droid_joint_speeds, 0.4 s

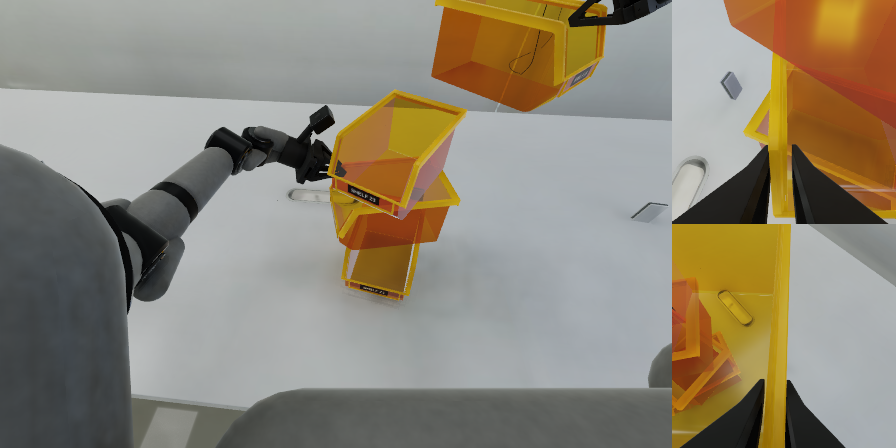R joints 24 149 39 -79 115 22 -55, 655 -321 519, 59 52 -62, 65 -76 -2, 13. L joints -38 22 -27 -64 14 3 -68, 639 50 239, 13 -86 -49, -99 -14 -1, 13. Torso joints 704. Base. Camera 65 59 667, 70 0 -72, 0 -100 0

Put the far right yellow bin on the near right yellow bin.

[-0.03, -0.09, 0.22, -0.24, -0.10, 0.02, -0.01, 1.00, 0.00, 0.00, 0.00, 0.00, 0.00, 0.00, 0.00, 1.00, 0.000, 0.000, 0.000, 0.000]
